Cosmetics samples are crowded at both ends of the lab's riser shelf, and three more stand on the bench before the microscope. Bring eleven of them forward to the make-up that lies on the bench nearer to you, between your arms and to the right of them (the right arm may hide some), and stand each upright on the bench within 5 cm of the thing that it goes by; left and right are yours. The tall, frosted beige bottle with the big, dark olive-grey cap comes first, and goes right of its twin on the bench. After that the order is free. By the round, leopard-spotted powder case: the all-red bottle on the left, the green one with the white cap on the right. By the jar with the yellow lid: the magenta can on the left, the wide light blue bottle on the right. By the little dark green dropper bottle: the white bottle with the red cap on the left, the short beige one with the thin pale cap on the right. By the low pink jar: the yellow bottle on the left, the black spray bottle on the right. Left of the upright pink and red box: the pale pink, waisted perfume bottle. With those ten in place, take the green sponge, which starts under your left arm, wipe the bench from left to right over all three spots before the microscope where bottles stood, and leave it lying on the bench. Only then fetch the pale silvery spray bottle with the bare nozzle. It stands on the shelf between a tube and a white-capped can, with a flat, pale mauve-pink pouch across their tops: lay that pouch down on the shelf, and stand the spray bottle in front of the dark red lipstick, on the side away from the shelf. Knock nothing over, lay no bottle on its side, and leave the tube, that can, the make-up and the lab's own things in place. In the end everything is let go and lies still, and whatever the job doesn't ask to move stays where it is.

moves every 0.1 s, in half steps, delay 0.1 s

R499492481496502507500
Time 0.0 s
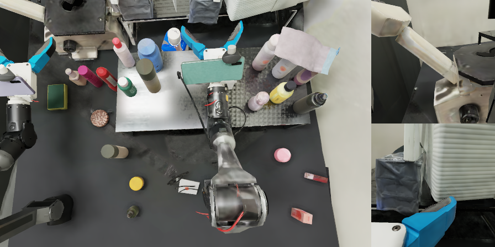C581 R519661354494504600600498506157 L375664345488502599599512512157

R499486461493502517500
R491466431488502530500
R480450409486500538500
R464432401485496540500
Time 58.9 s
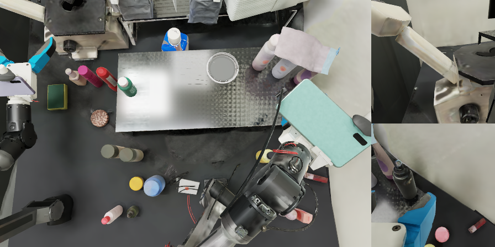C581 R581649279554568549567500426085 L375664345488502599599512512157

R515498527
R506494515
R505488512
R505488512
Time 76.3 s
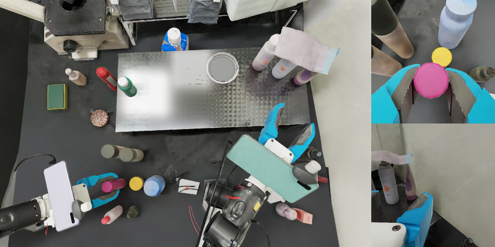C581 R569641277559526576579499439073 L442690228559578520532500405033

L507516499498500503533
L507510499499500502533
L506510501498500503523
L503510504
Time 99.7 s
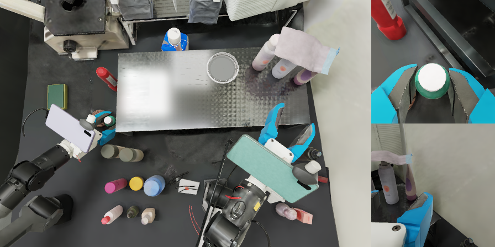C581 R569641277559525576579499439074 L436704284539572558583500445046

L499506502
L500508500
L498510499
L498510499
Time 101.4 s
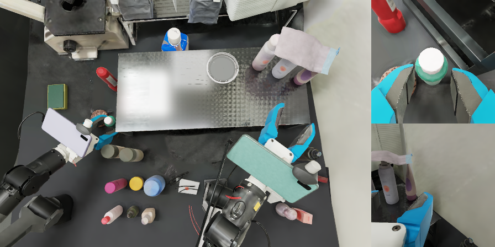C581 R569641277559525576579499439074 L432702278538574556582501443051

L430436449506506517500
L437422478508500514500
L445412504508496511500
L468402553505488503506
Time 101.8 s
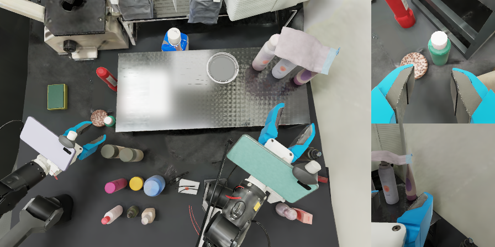C581 R569641277559525576579499439074 L423693272534575557581508441051

L488398590505482496506
L512408626501480489506
L527428644496480486500
L533454640495482488500
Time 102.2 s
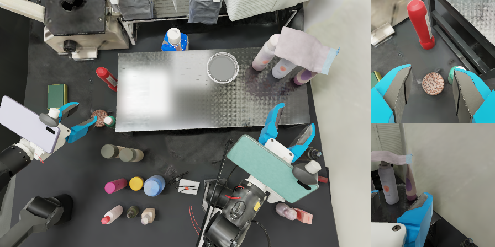C581 R569641277559525576579499439074 L421677288530573562586508449059

L538472632496484486500
L534488602497488489500
L528504577494492494500
L517504544496496495500
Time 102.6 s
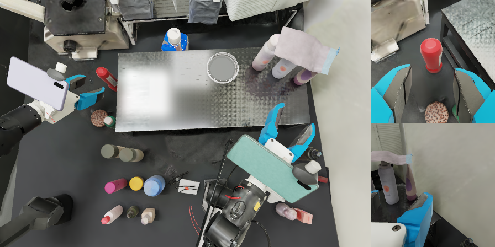C581 R569641277559525576579499439074 L427675308528574561590502456059

L507498520
L503492506
L503486504
L503486504
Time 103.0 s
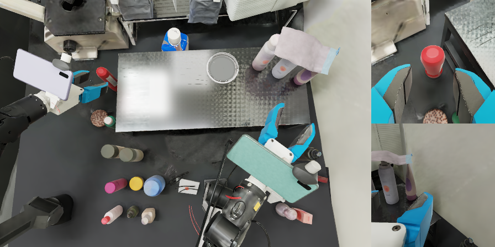C581 R569641277559525576579499439074 L429677312528575559590499457059

L503486504
L501490503
L502494501
L500496500
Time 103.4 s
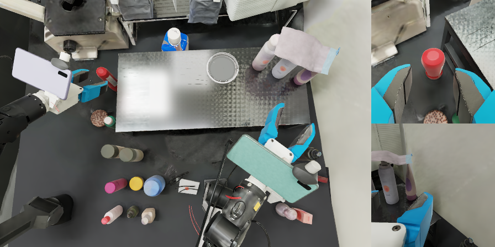C581 R569641277559525576579499439074 L429676312529575560590499457059

hold
L504508509
L508522518
L515536531
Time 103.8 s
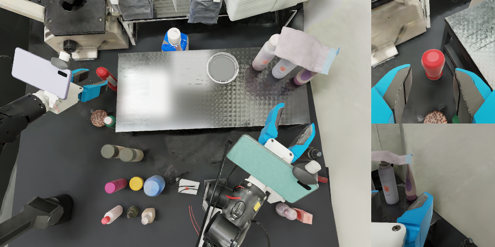C581 R569641277559525576579499439074 L429675313529574560591499458059

L518552538
L519558536
L519556531
L515544522
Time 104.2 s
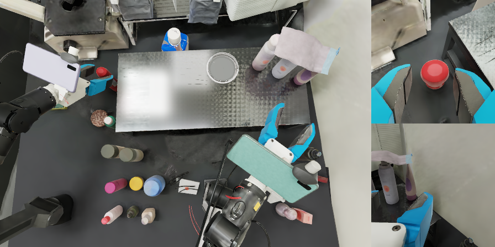C581 R569641277559525576579499439074 L431681319529574561591499458059

L514534515
L510522506
L507514499
L506512494499502502492
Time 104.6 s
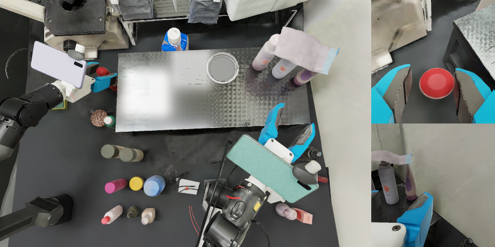C581 R569641277559525576579499439074 L433685323529574561591499458059

L506512494499502502492
L506510494499502502494
L504510493
L503510495
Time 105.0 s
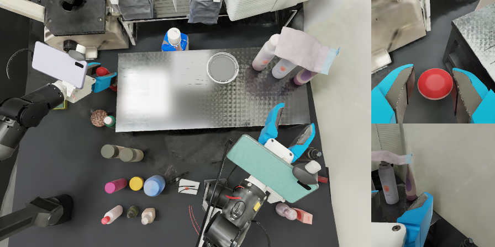C581 R569641277559525576579499439074 L433686322529574561591499458051

L500506496
L498504499
L498498499500500500492
L498496499500500500492
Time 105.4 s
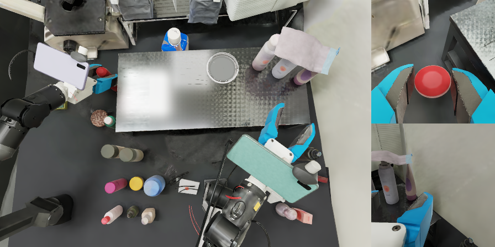C581 R569641277559525576579499439074 L433687322529575560590499457049

L498490499500500500485
L498484499500500500485
L498472499500500500485
L498458499500500500492
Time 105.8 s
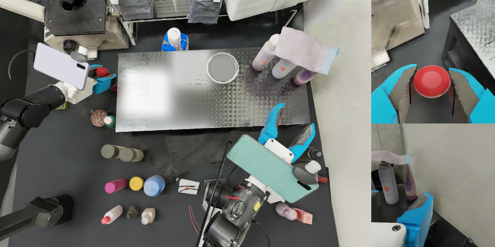C581 R569641277559525576579499439074 L433687321529575560590500457042

L501460503503500499492
L502468505504498497492
L502478505
L503480504
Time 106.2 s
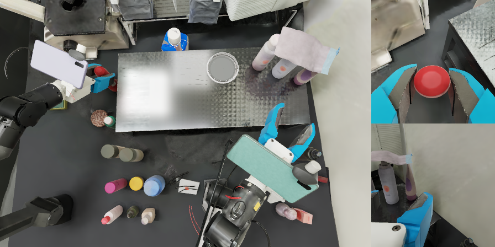C581 R569641277559525576579499439074 L433684321528576559590500457042

L503480504
L503480504
L501482503
L501486503
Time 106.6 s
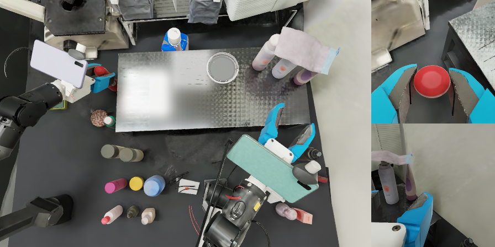C581 R569641277559525576579499439074 L433683321528575559590500457042

L499490502
L500492500
L500492500
L500494500
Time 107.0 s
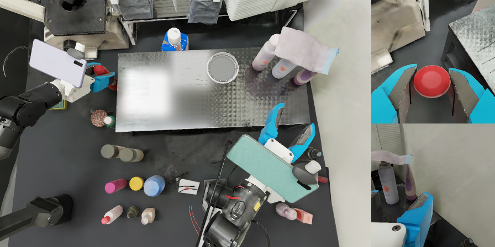C581 R569641277559525576579499439074 L433683322528575560591500458042

hold
hold
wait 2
L480490486500498500490
L460482473500494500490
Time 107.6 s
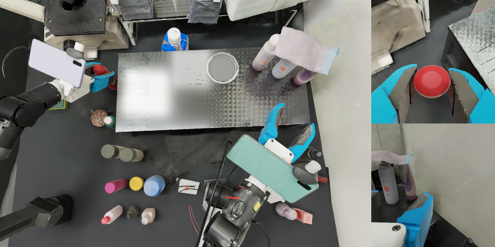C581 R569641277559525576579499439074 L433682321528575560591500458042

L425476442499488502490
L395476418497482501490
L376486394496476503490
L369492382497472501490
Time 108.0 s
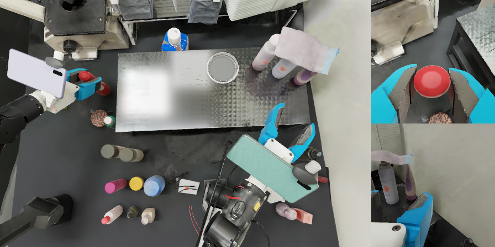C581 R569641277559525576579499439074 L422675312525573563593500463042

L384508391499472502490
L400522405502476501490
L429546435499480502490
L452562455497486501490
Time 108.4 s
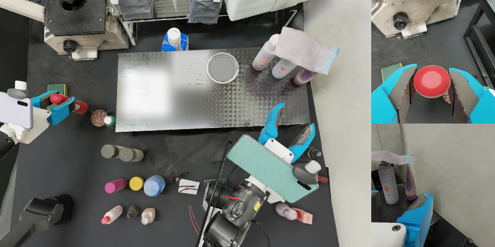C581 R569641277559525576579499439074 L405674295515572568597501477042

L474566476496490500490
L484560491494494499490
L493546501496496500490
L495534504
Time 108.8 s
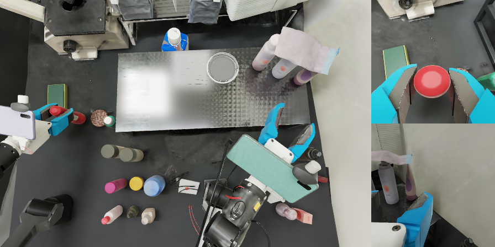C581 R569641277559525576579499439074 L400683289512575566598500482042

L499528506
L499522506
L499514506498498499530
L497508505498498499530
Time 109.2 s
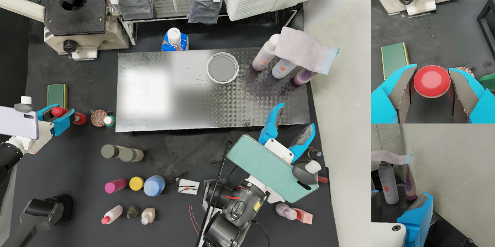C581 R569641277559525576579499439074 L400686289511575566598500482046

L498508503498498499520
L497512501
L498514499
L498514499
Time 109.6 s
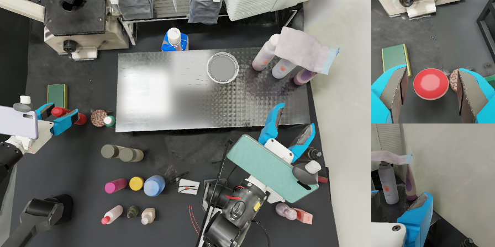C581 R569641277559525576579499439074 L400686290512574566599500483070

L498514499
L498512499
L498512499
L499512497
L501512498
L501510498
L501506498
hold
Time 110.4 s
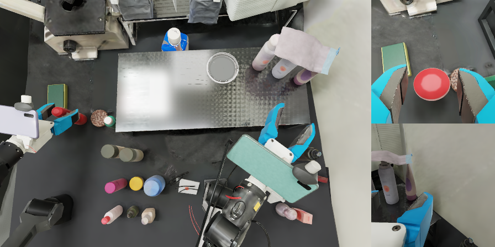C581 R569641277559525576579499439074 L400687290511575566599500483070

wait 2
L501480489501500498500
L501460478505498496500
L499428474509494489500
L496400475513490485500
L492396493515486481500
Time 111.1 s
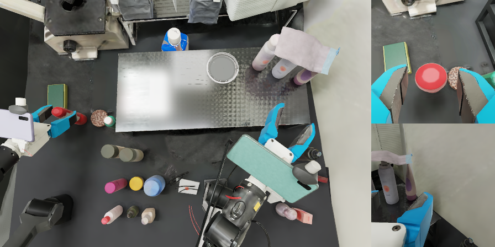C581 R569641277559525576579499439074 L400682287512573567599497485070

L486404508514482480500
L475432525505476480500
L464454535497472480500
L441498547482468483525
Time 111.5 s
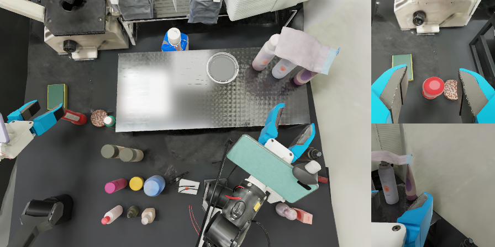C581 R569641277559525576579499439074 L397667290512567573599488495070

L425538556471466486525
L413580552463472497524
L411606544459480504513
L431610525462498515506
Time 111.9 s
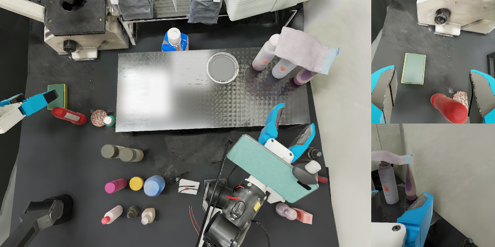C581 R569641277559525576579499439074 L385675300504578563597483516103

L449606513467512523500
L471588502475520525500
L487572502481524521500
L496540503489518515500
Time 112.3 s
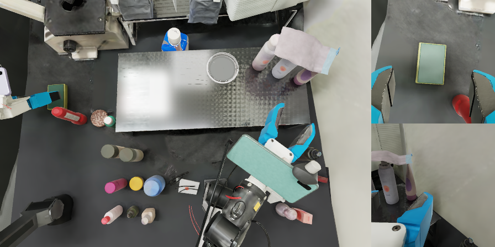C581 R569641277559525576579499439074 L378692302498588547599494514106

L499518502495510509500
L500502500499506506500
hold
hold
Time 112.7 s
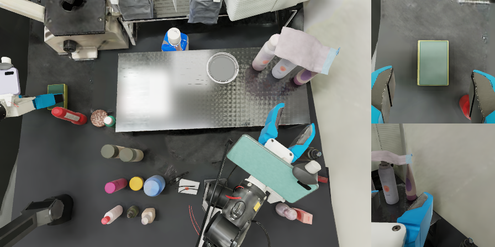C581 R569641277559525576579499439074 L378696303497590544600499509106

hold
hold
hold
hold
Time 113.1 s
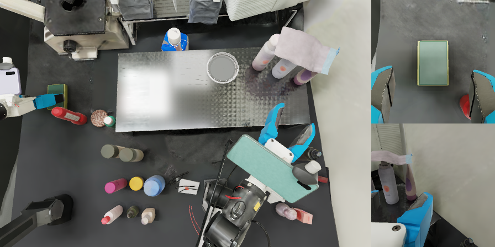C581 R569641277559525576579499439074 L378696303497590544600500508106

hold
L498512503
L498526508
L498546515
L496562519
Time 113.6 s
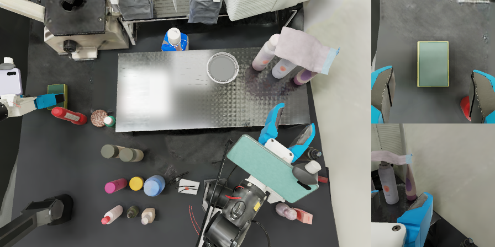C581 R569641277559525576579499439074 L378697303497589545600500508106

L495566520
L495562520
L495546518
L495532513
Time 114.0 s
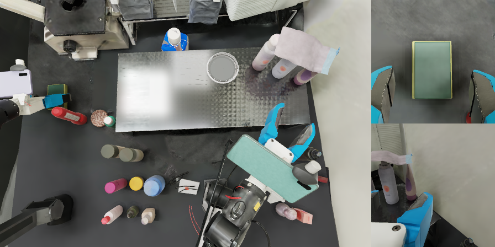C581 R569641277559525576579499439074 L378707306497590544600500507106

L493518508502498501492
L494510503500498500492
L495506502500498500485
L496506500500498500485
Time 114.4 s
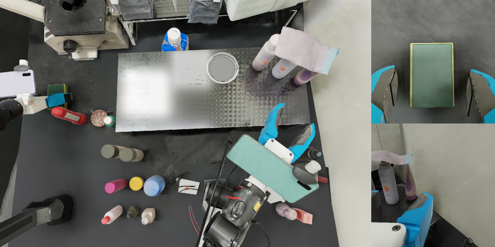C581 R569641277559525576579499439074 L378710307497589545600500507096

L496504500500498500485
L496504500500498500492
L497504498
L497504498
